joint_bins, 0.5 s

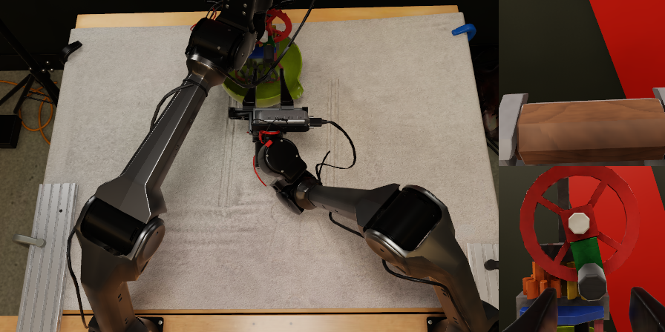R joints 48 126 -66 -77 47 -16, 455 36 191, 96 -3 26, -2 -100 0, 41. L joints -27 113 -113 33 -24 -12, 569 58 324, 91 -3 -41, -3 -100 0, 74. Camera -33 17 968, 37 6 -93, 0 -100 -7

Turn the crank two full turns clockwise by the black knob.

121 130 115 142 122 131 104 128 128 128 128 128 128 84
